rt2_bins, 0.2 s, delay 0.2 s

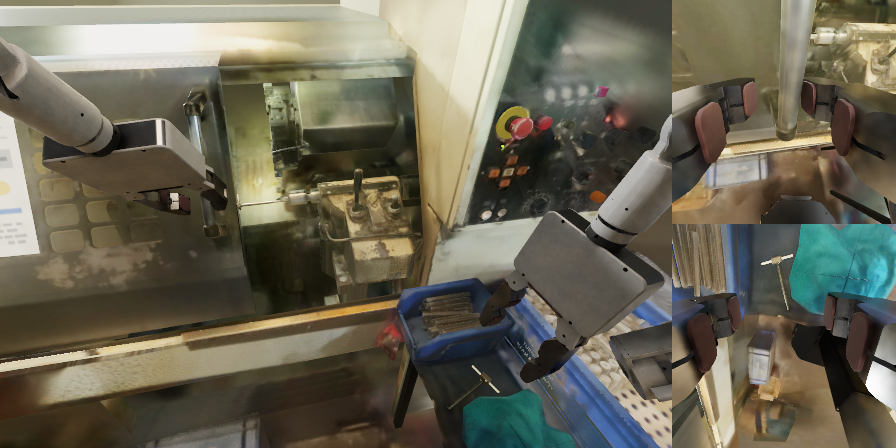R 411 -336 236, 5 11 -99, -95 -29 -8, 101. L 605 278 431, 65 -1 -76, 9 -99 8, 58. Base. Camera 58 1 797, 80 0 -60, 0 -100 0

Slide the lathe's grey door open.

0 128 128 128 128 128 128 0 126 134 128 130 128 130 111 128 128 128
